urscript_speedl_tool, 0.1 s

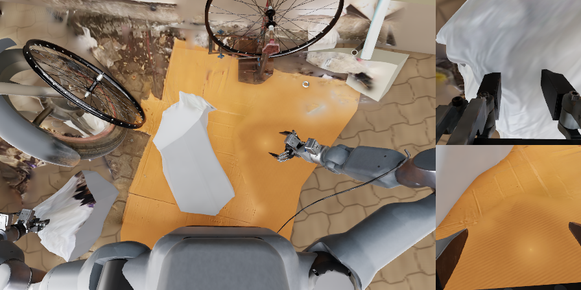R 222 1087 258, -61 70 37, 50 -3 87, 101. L -821 1196 -75, 2 97 23, 99 1 -13, 35. Camera 1319, -2 97 22, 100 2 0

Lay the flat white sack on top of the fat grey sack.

speedl(in_tool([0.000, 0.000, 0.000, 0.00, 0.00, 0.00]), a=5) # right
rq_move(0) # right
speedl(in_tool([0.000, 0.000, 0.000, 0.00, 0.00, 0.00]), a=5) # left
rq_move(255) # left
